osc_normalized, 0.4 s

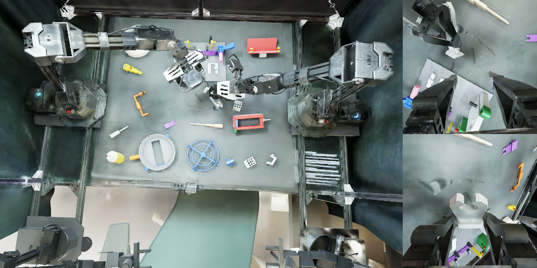R 48 -61 64, 14 67 -73, -14 74 65, 38. L 78 14 116, -23 -29 -93, -56 82 -12, 50. Camera -291 -28 1016, 18 0 -98, 4 -100 0

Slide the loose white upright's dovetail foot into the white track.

[0.085, -0.015, 0.005, 0.020, 0.315, -0.285, 1.00, -0.003, -0.002, 0.004, 0.014, -0.059, -0.031, -0.55]
